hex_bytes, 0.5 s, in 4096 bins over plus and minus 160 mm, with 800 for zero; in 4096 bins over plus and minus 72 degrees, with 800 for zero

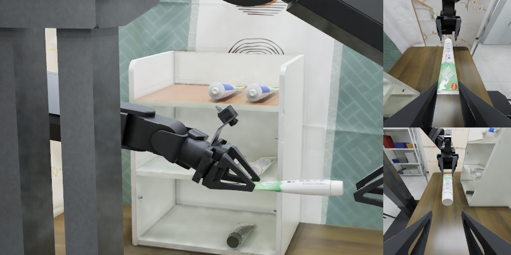R 289 325 1070, -91 29 29, 30 0 95, 57. L 105 327 1130, 87 42 -27, -30 0 -95, 39. Camera 532, 0 20 98, 100 0 0

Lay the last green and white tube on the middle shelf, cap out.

8008008008008008006BD8057FC7FF7FC800804FFF
